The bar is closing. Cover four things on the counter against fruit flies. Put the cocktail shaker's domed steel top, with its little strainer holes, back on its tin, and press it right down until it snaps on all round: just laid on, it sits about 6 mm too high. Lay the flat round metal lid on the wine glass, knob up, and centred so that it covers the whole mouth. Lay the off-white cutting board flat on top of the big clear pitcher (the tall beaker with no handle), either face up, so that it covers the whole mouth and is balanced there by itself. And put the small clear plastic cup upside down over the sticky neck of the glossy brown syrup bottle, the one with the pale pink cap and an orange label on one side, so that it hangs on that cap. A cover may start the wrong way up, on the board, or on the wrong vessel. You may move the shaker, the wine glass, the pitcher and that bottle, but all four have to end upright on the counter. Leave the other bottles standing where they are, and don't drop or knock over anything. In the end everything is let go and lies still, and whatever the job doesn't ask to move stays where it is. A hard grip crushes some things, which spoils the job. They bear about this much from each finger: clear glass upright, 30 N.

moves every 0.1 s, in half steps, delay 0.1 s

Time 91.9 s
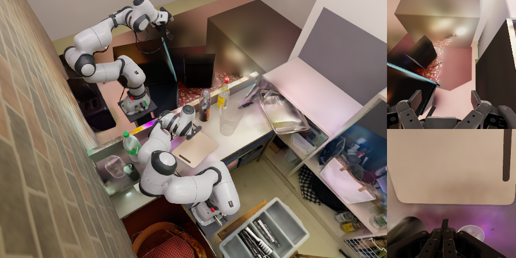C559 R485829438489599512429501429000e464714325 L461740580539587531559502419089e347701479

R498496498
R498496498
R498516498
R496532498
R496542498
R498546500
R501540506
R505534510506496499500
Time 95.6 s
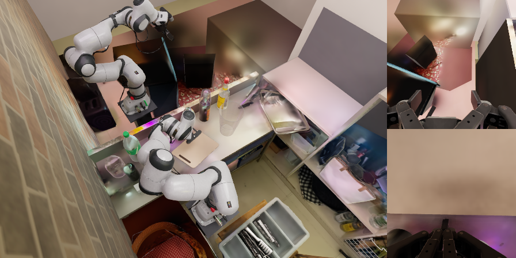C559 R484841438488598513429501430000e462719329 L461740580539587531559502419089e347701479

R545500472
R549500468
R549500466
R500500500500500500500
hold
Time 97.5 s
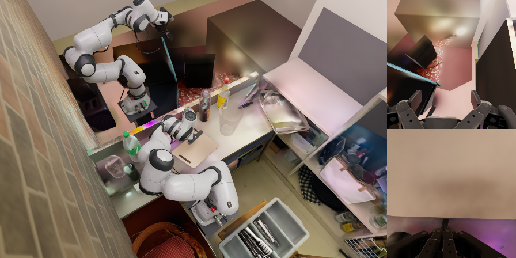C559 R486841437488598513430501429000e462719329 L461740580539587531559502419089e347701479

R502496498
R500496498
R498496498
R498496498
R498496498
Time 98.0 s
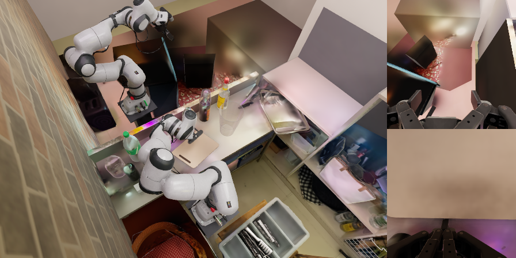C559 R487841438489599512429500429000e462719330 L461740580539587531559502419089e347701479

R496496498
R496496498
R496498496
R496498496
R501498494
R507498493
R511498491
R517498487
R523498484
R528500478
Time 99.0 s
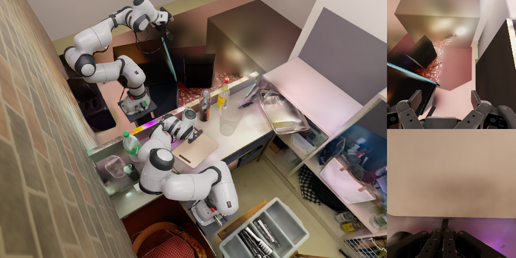C559 R487840438489599512429500429000e462718330 L461740580539587531559502419089e347701479

R530500474
R530500473
R533500471
R535502467
R537504465500494504500
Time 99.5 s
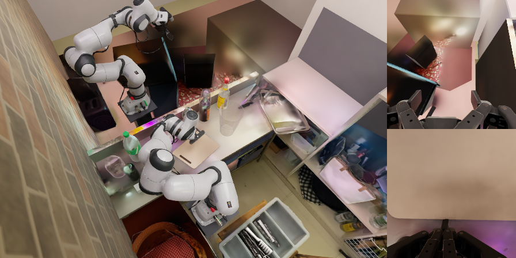C559 R490839437490599512428501431000e462718329 L461740580539587531559502419089e347701479

R539506463500494504500
R539508463500494504500
R539508461500496504500
R535510461499496506500
R533510463499496506500
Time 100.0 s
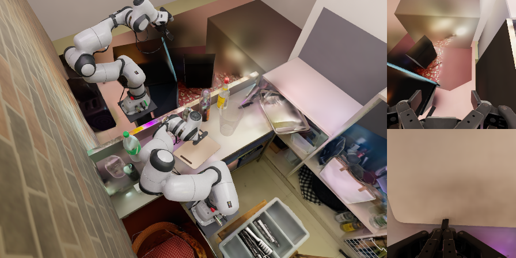C559 R496839434490599512428501431000e462717328 L461740580539587531559502419089e347701479

R531510463499496506500
R500500500500500500500
R500500500
R494500503
hold
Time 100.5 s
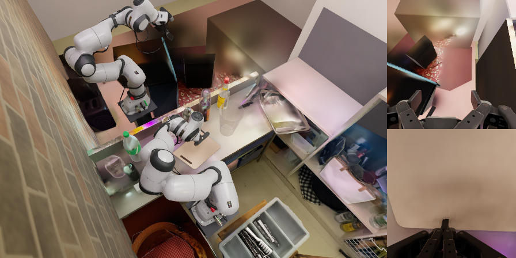C559 R498839433490599511428501431000e462717328 L461740580539587531559502419089e347701479

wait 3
R494494505500500502500
R485486511502500504500
R471486516
R462486517
R461490513
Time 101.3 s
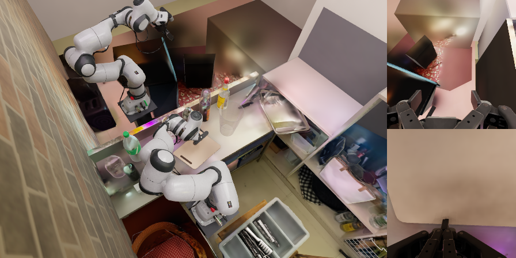C559 R495838434490599512428501431000e462717328 L461740580539587531559502419089e347701479

R463498509
R471504508
R477508506
R486510503
R492516503
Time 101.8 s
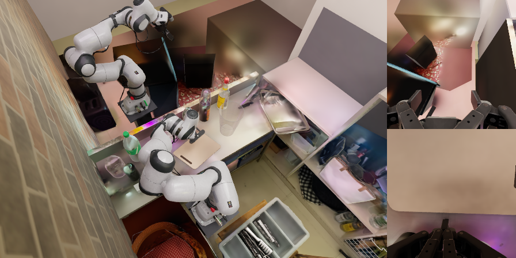C559 R489837436489599512428500430000e462717327 L461740580539587531559502419089e347701479

R498520504
R500524504
R501522508
R503518510
R505514514
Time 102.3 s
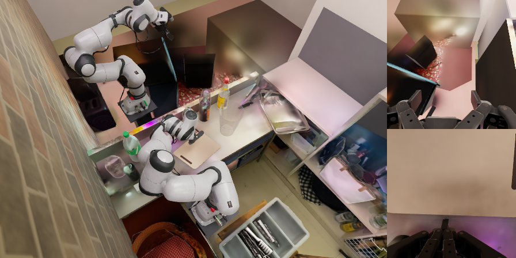C559 R488839435489599510429499430000e462717328 L461740580539587531559502419089e347701479

R505510516
R503510516
R503510516
R503510514
R501506510
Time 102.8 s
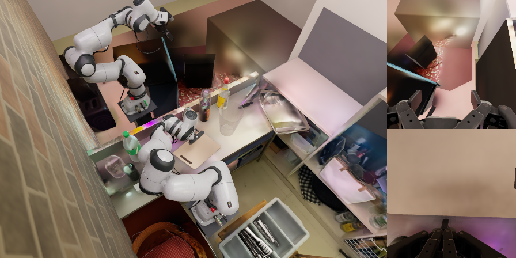C559 R488840435489599511428499430000e462717329 L461740580539587531559502419089e347701479

R499504508
R500502504
hold
hold
hold
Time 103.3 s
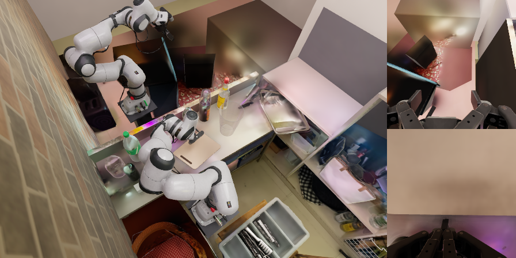C559 R488840437488599512427499432000e462718330 L461740580539587531559502419089e347701479

hold
hold
hold
hold
R496498498
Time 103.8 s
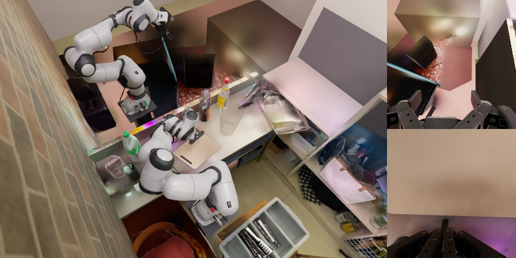C559 R489841437489599512428500431000e462719330 L461740580539587531559502419089e347701479

R498498498
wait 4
R504498496
R511498493
R515498489
R519498488
R521498484
R524498482
R524498480
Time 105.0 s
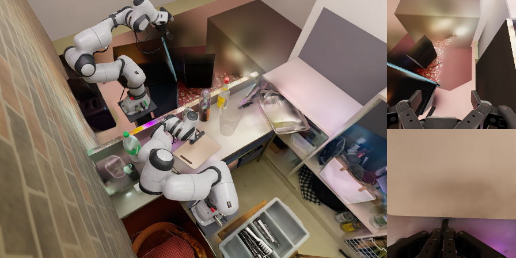C559 R490841436489599512428500431000e462719329 L461740580539587531559502419089e347701479

R524498480
R524498478
R524498476
R526498472
R529498470
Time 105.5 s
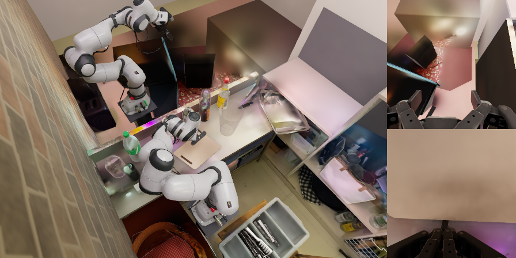C559 R492841436489599513428501431000e462718329 L461740580539587531559502419089e347701479

R529500468
R529500466
R529500466
R529500464
R527500464
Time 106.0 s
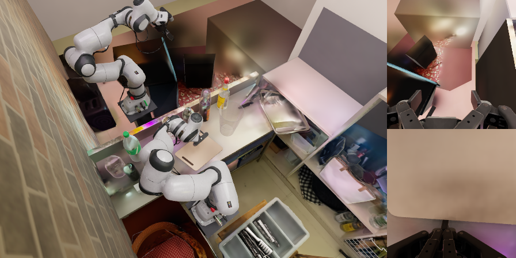C559 R496840434489599513428502431000e462718328 L461740580539587531559502419089e347701479

R527500464
R525500464
R525500462
R525500462
R524500460496500504500
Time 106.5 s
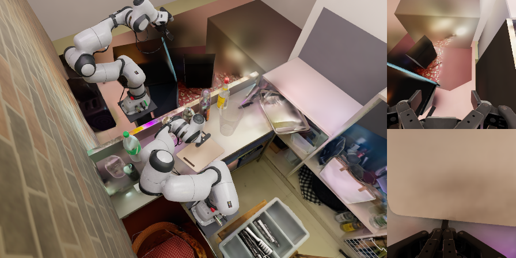C559 R500840432490599514428503431000e462718328 L461740580539587531559502419089e347701479

R524500460496500506500
R522500460496500506500
R522502460496500506500
R520502458496500506500
R520502458494500505500
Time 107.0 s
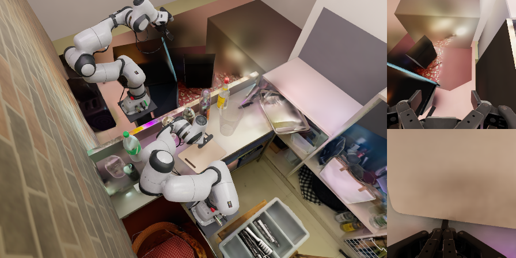C559 R504840430491599515428504431000e462718328 L461740580539587531559502419089e347701479

R520500458494500505500
R518500457494500505500
R518502455493500507500
R516502455493500507500
R516502455493500507500
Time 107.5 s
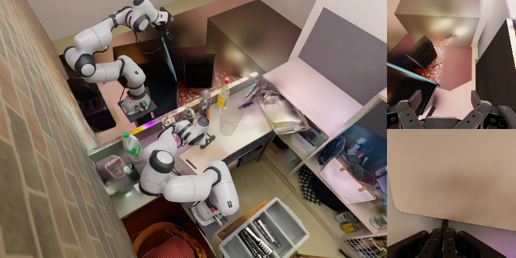C559 R508840428492599515428504431000e462718327 L461740580539587531559502419089e347701479

R516502455493500507500
R514502453493500509500
R512502453493500509500
R512504453493500509500
R506504454493500509500
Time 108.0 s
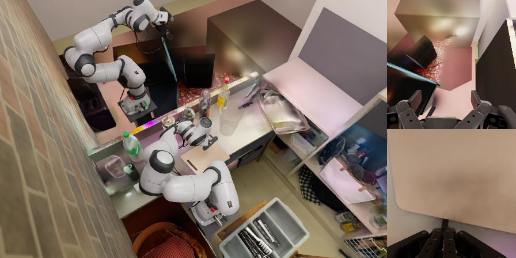C559 R512840427492599515428505431000e462718327 L461740580539587531559502419089e347701479

R506504454493500509500
R506504454493500509500
R504504456493500509500
R500504458493500509500
R495504461493500509500
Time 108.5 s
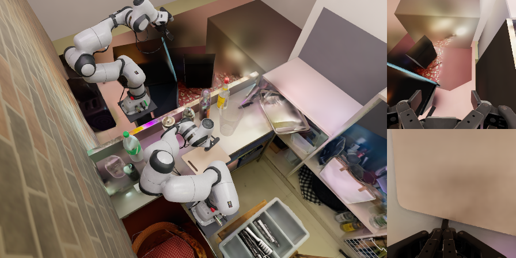C559 R515840425493599515428505431000e462717327 L461740580539587531559502419089e347701479

R491504461493500509500
R491504463493500509500
R491504463493500509500
R489504465493500509500
R488502473493500509500
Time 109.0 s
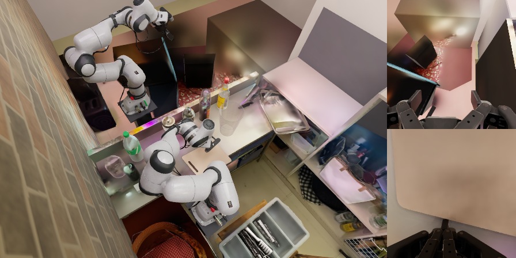C559 R515840423492599514428504431000e463716327 L461740580539587531559502419089e347701479

R487500483495500508500
R488498495
R494498501
R499500506
R503500508
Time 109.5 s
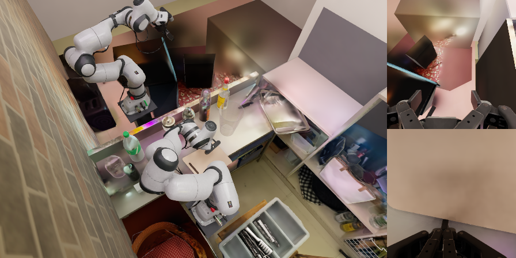C559 R513840419486598512427498432000e465712328 L461740580539587531559502419089e347701479

R507500509
R505498508
R505500508
R505500508
R505500508
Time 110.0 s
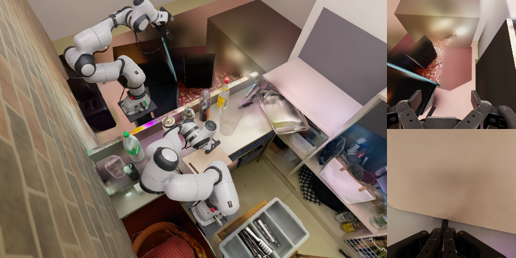C559 R513840419487598511428498431000e465711328 L461740580539587531559502419089e347701479

R505500508
R505500508
R503502508
R503502506
R504502504
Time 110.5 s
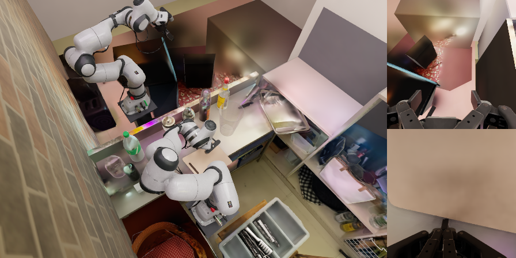C559 R513840420487598512428499431000e465711328 L461740580539587531559502419089e347701479

R504502500
R504504498
R502504498
hold
R498504498
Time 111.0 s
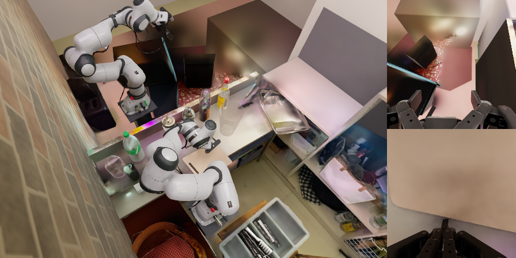C559 R514840421488599512428500431000e465712328 L461740580539587531559502419089e347701479

R496502498
hold
hold
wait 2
R496470500
R494440499
